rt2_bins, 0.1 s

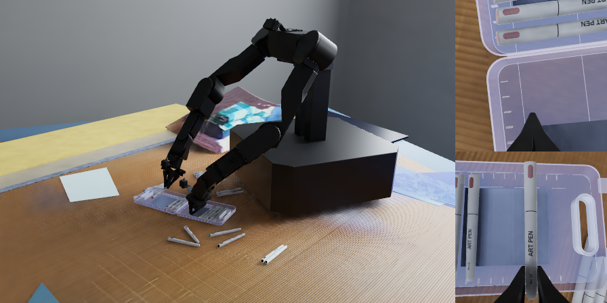R 540 -103 60, 45 29 -84, 69 -71 13, 11. L 483 96 15, 30 -31 -90, -79 -61 -6, 0. Camera 908 1682 881, -32 -88 -34, -94 35 0

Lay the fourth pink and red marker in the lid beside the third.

0 128 128 126 128 128 128 255 128 128 128 128 128 128 255
